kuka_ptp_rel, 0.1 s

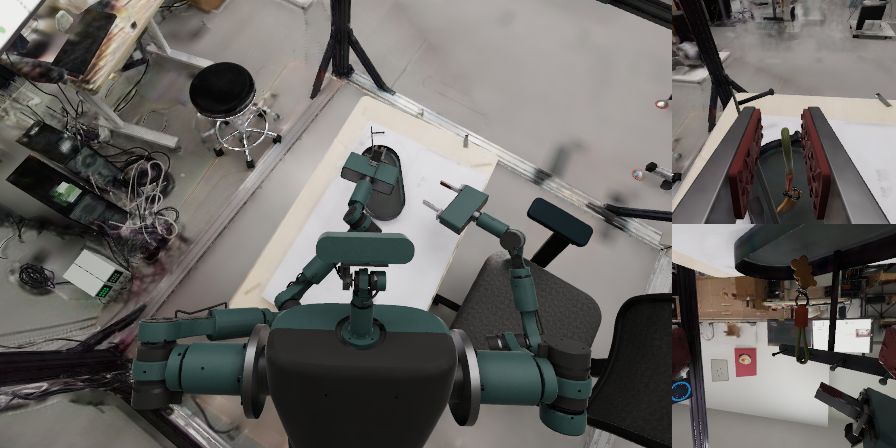R joints 159 -81 79 84 65 -50 -52, 529 -265 125, 63 72 -29, -75 66 1, 85. L joints -147 -137 128 -67 63 45 -33, 613 -71 242, 89 -30 -34, -34 -94 -5, 18. Camera 49 35 1185, 33 2 -95, 3 -100 -1

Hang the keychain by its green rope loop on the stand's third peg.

R: GRIP(85.8)
L: PTP_REL {A1 0.91, A2 1.08, A3 3.96, A4 -3.07, A5 -1.50, A6 3.48, A7 0.09}
L: GRIP(17.2)
